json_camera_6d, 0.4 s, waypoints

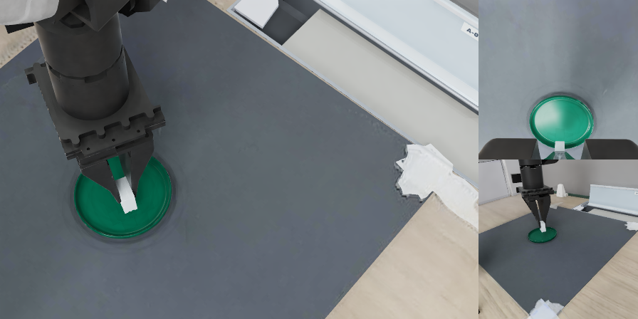R -99 25 676, -3 49 87, 91 -34 23, 9. Camera 661, 0 -46 -89
{"arm": {"position": [-0.099, 0.025, 0.676], "rotation": [-0.410, -0.800, 0.437, 0.911, -0.343, 0.228], "gripper": 0.009}}

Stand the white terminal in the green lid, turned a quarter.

{"arm": {"position": [-0.099, 0.017, 0.673], "rotation": [-0.530, -0.754, 0.388, 0.848, -0.462, 0.259], "gripper": 0.000}}
